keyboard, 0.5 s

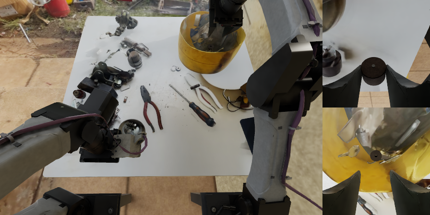R 187 392 469, -4 90 44, 100 4 1, 46. L -199 525 103, 1 100 -1, 0 -1 -100, 37. Camera 559, 0 90 43, 100 0 0

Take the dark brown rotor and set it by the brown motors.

L> x37
